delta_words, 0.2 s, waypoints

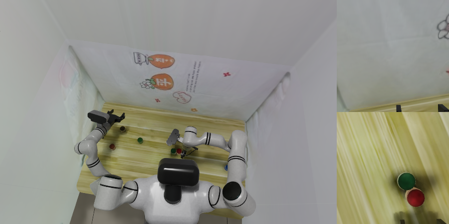R 103 1206 302, 0 100 0, 48 0 88, 56. L -293 1042 487, 23 57 79, 95 2 -30, 64. Camera 1280, 0 90 43, 100 0 0

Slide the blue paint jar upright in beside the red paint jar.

R right 0 open 1
